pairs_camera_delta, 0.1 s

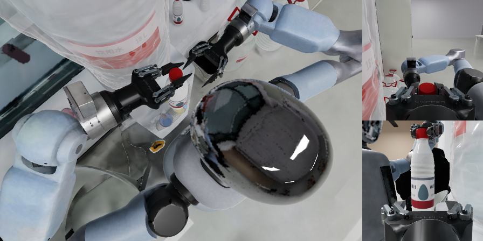R 39 -137 573, -70 72 -4, -72 -69 12, 82. L 7 -117 422, 79 -50 37, 58 80 -15, 31. Camera 1467, 0 -18 -98

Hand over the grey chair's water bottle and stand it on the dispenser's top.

R: position x=-17 y=+24 z=-2 rotation rx=-0.1 ry=+0.0 rz=-0.5 grip=+1 | L: position x=+0 y=+0 z=+0 grip=-31
